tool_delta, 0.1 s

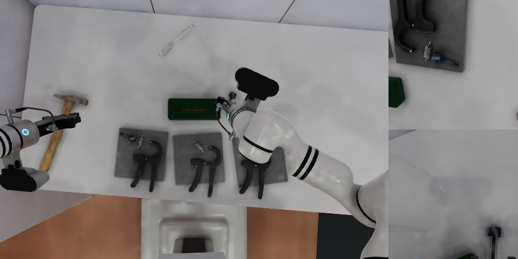R 97 789 122, -5 94 34, 91 18 -37, 35. L -306 717 77, 33 88 34, -94 33 6, 0. Camera 868, 0 100 6, 100 0 0

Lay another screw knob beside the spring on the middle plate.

R503505501498500504501 L500500500
